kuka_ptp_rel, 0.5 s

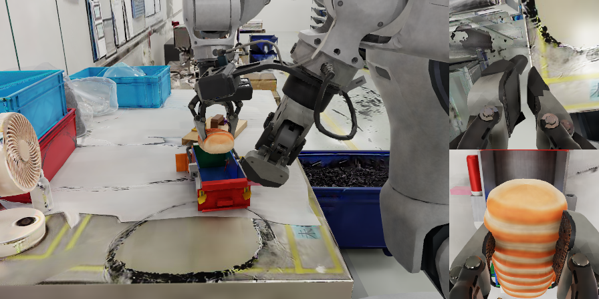R joints 38 -93 -39 -66 27 -45 52, 449 69 131, -4 26 -97, 99 16 0, 49. L joints -42 -4 21 -124 -6 29 -73, 393 329 177, 42 -6 -91, -14 -99 0, 0. Camera 447 791 400, -2 -93 -38, -100 2 0

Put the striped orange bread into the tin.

R: PTP_REL {A1 -3.63, A2 0.20, A3 -1.19, A4 -1.97, A5 -6.49, A6 2.70, A7 -5.73}
R: GRIP(7.2)
